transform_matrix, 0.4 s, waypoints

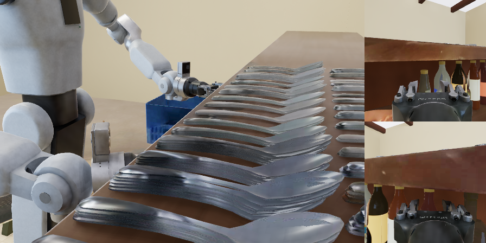R 610 -302 241, 89 44 7, 44 -90 0, 51. L 498 231 230, 85 -52 7, -52 -85 0, 51. Camera 698 -879 494, -29 91 -31, 95 31 0
right matrix: -0.065 0.445 0.893 0.610 -0.032 -0.896 0.444 -0.302 0.997 0.000 0.072 0.241; gripper: 0.051
left matrix: -0.063 -0.521 0.851 0.498 0.036 -0.854 -0.520 0.231 0.997 -0.002 0.073 0.230; gripper: 0.051

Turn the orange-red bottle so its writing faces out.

right matrix: -0.056 0.584 0.810 0.653 -0.037 -0.812 0.582 -0.278 0.998 0.003 0.067 0.243; gripper: 0.052
left matrix: -0.063 -0.521 0.851 0.498 0.037 -0.854 -0.520 0.231 0.997 -0.001 0.073 0.230; gripper: 0.052
